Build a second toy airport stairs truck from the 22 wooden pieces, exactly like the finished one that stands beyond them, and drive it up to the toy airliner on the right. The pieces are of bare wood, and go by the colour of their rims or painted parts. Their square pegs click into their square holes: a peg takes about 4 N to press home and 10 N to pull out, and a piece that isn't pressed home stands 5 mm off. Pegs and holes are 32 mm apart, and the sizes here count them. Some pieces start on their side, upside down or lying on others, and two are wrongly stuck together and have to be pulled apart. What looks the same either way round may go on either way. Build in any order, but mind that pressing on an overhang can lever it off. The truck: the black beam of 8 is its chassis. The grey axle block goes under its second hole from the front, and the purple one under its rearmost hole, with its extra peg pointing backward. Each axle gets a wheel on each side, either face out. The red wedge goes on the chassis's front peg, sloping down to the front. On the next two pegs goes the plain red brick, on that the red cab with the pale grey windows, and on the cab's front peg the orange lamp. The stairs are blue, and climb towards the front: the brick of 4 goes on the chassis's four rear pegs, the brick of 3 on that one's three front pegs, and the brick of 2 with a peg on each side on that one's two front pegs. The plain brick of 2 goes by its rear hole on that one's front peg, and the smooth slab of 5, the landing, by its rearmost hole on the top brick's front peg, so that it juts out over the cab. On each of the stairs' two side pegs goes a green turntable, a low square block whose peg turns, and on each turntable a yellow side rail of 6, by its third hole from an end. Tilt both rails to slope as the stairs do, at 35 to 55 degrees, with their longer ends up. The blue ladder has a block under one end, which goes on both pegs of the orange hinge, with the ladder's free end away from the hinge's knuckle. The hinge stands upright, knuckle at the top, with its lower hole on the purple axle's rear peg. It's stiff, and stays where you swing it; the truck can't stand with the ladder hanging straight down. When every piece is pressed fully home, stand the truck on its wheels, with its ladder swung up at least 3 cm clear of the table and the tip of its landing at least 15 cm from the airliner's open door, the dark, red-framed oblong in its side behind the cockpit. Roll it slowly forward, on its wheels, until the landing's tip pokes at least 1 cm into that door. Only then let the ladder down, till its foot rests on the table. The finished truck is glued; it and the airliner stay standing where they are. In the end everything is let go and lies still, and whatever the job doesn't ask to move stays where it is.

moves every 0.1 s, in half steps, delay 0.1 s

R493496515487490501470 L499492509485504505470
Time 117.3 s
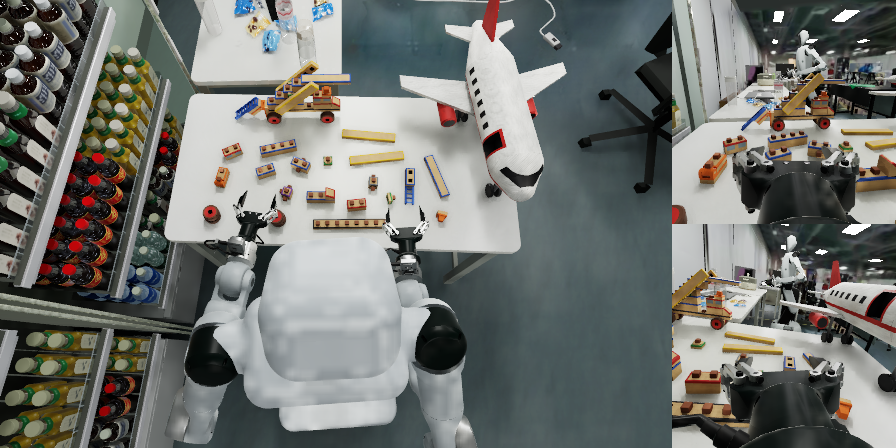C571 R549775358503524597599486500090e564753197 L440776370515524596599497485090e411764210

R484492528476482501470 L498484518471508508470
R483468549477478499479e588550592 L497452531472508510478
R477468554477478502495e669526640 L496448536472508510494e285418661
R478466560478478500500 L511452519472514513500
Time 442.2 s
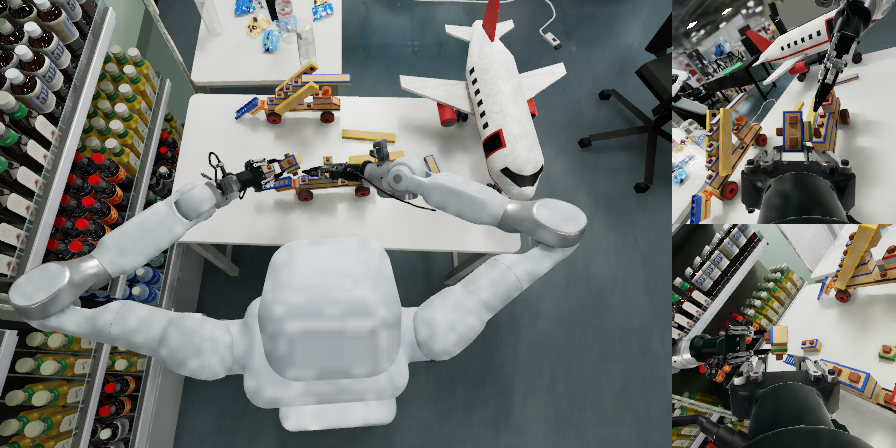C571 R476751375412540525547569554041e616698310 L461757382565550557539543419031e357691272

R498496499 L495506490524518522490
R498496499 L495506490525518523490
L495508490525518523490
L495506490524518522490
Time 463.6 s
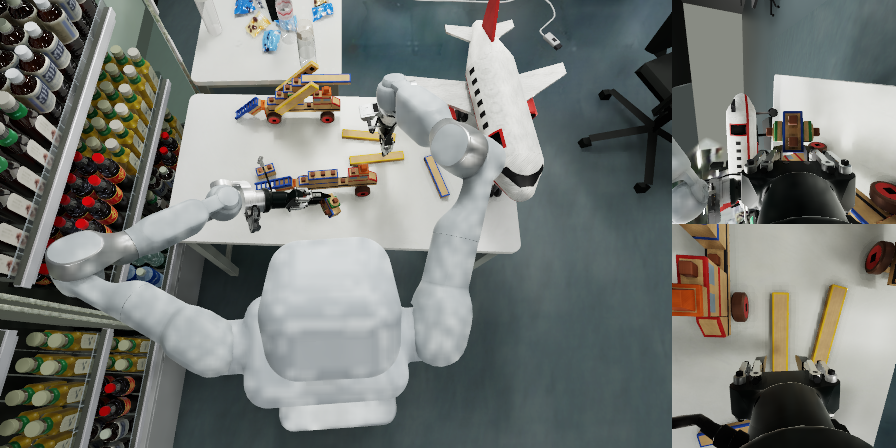C571 R537789412500600501489499599047e566668340 L493765358590538520462592494031e363697290

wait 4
R501520498
R502538497
R503532495
R503526499
R502524504
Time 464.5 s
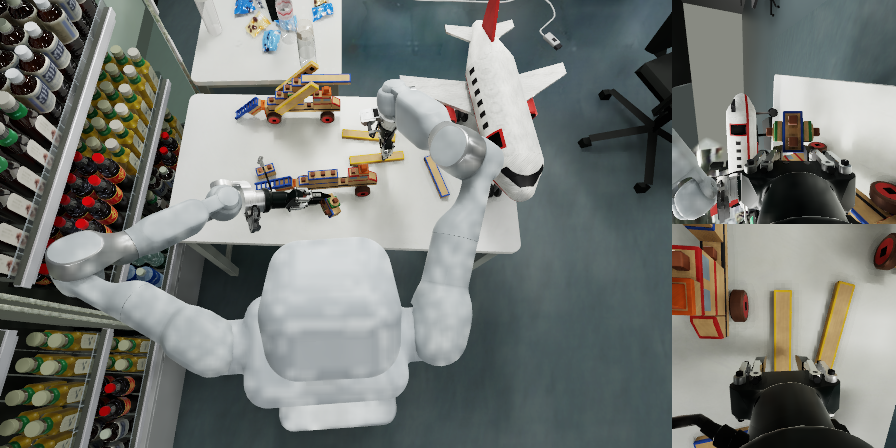C571 R538795412500600501489499599047e566672341 L493765358590538520462592494031e363697290

R500528500e508528505
R497522501e509526504
R496518500
R497514501
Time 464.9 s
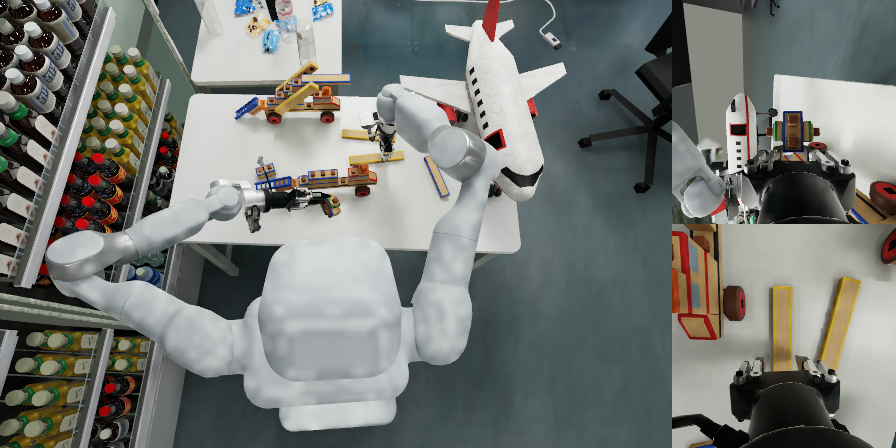C571 R538799412501600500489500599047e567675342 L493765358590538520462592494031e363697290

R499514502
R499516502
R497514501
R494508501500498500460
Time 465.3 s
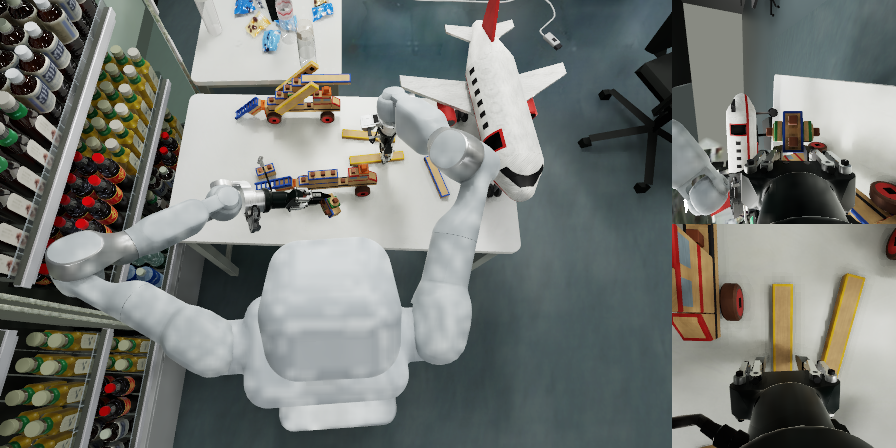C571 R538803412500600500489500599047e567677342 L493765358590538520462592494031e363697290

R496502502500498500460
R497500501500500500464
R497500501500500500470
R497500501500500500470
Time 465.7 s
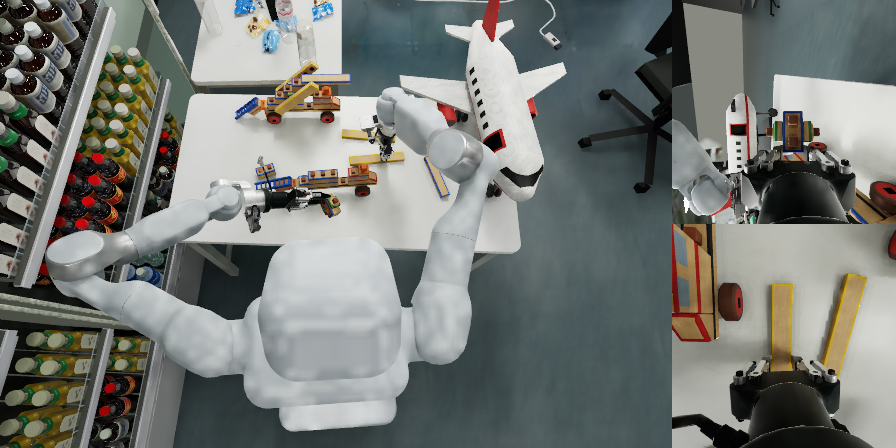C571 R538803412501600500489500599031e567677342 L493765358590538520462592494031e363697290

R497500501500500500470
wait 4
R500478500501498503490
R500456500500496504490
R489424495500494507490
R474406488500490512490
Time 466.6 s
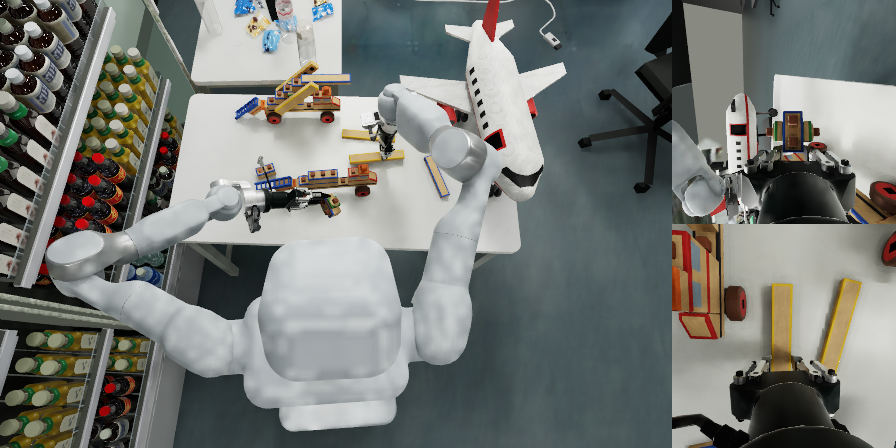C571 R537797412499600500487500599031e568674341 L493765358590538520462592494031e363697290

R461398480499488513490e539448473
R456400476500488512490e537454472
R449406465500488514490
R447408457500488514490
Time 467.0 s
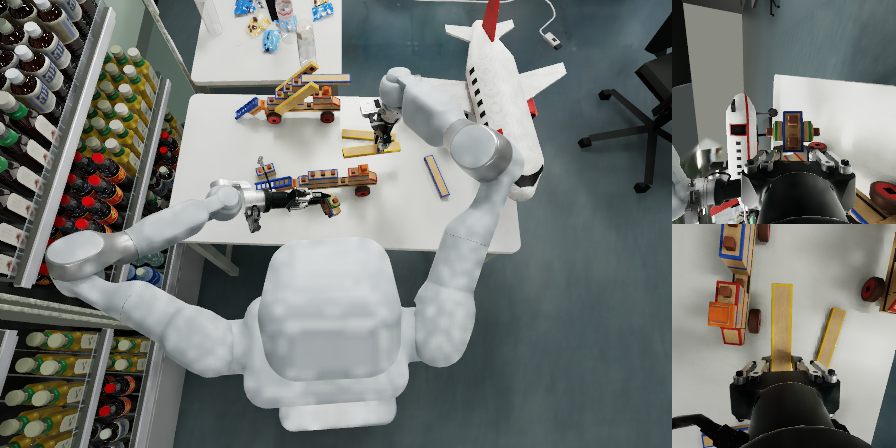C571 R528776407489599499479499598031e576663335 L493765358590538520462592494031e363697290

R455420438501488513490
R456428424501488513490
R465448421500488512490
R472462429501490510490e550486463
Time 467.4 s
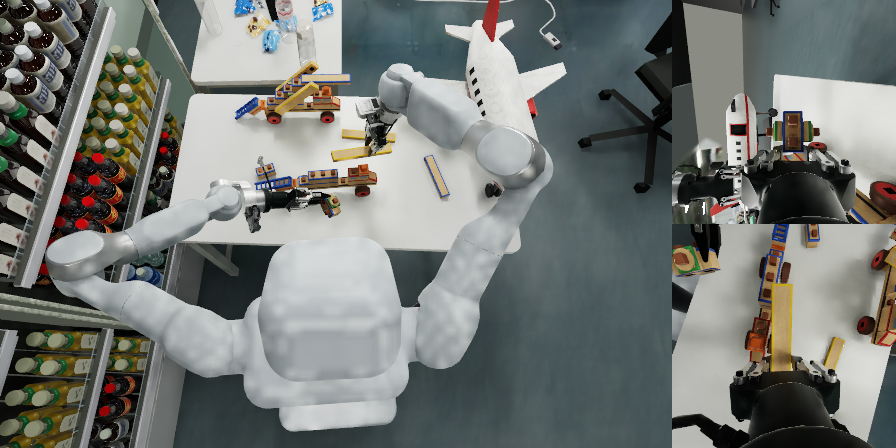C571 R521763395482598498472497596031e583655328 L493765358590538520462592494031e363697290

R477468433499492509490e549494468
R478470431501492510490
R481474430502490508490
R482476429502490508490
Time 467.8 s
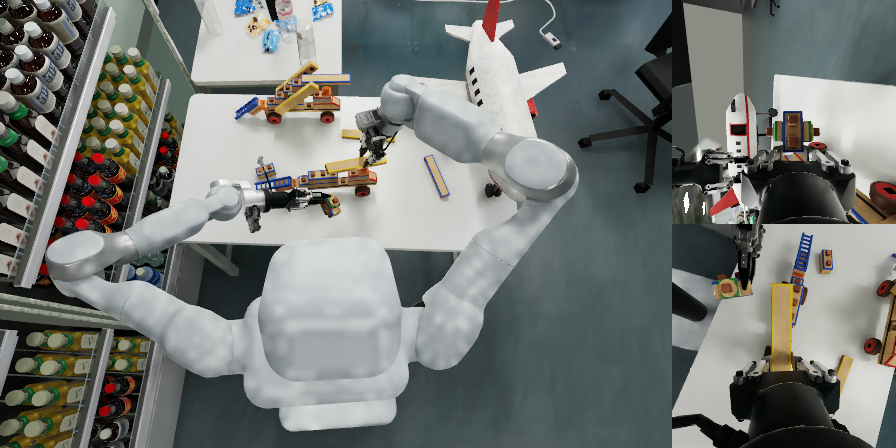C571 R517757382476597497468495594031e592653321 L493765358590538520462592494031e363697290

R481478430502492508490
R480478428502492508490
R481480426501492510490e546514465
R481482426501492510490e547520468
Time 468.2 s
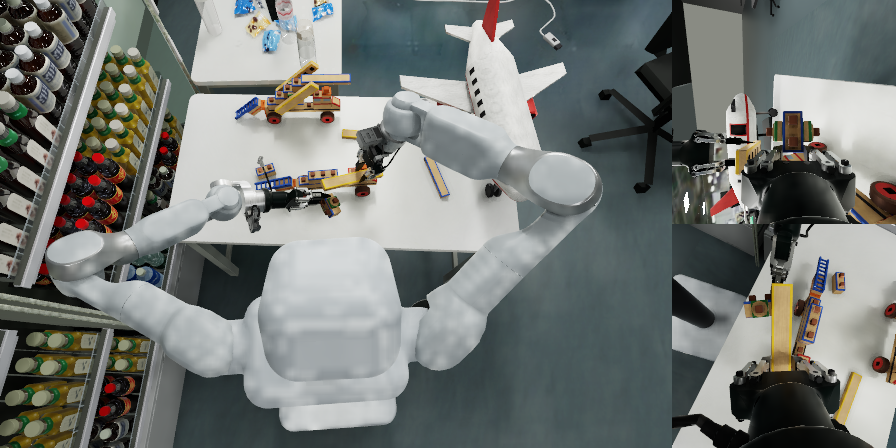C571 R513753368470595496463492593031e599651314 L493765358590538520462592494031e363697290

R481486430502492508490
R481488438501492506490
R485488453501494506490
R486502467501496506490
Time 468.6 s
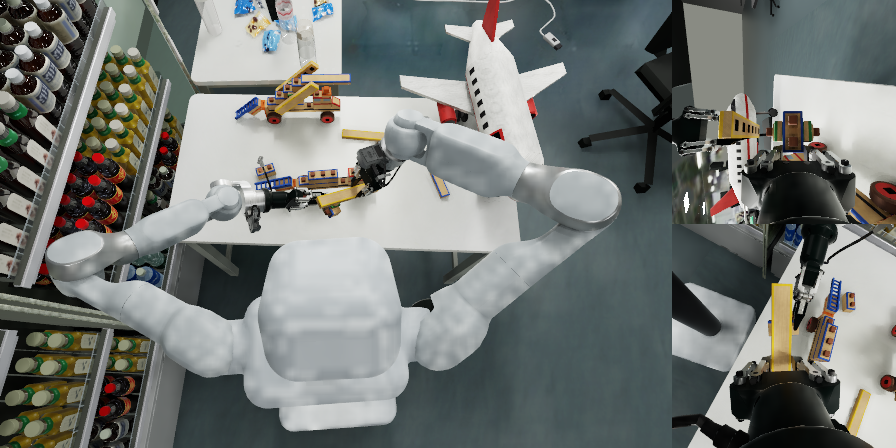C571 R510750356466594495459490591031e606654309 L493765358590538520462592494031e363697290

R486512477
R488516478501496503490
R490512482
R491510485
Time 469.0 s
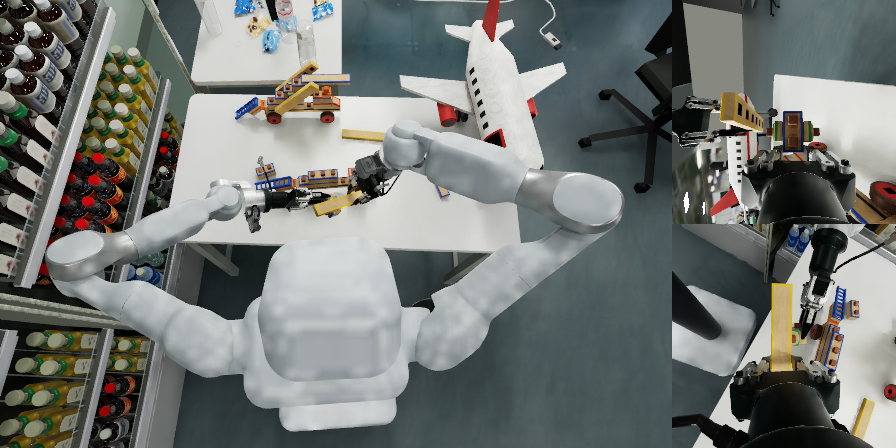C571 R507753351464593495457488590031e607655308 L493765358590538520462592494031e363697290

R491510487
R491510487501498503490
R491508487
R493508488
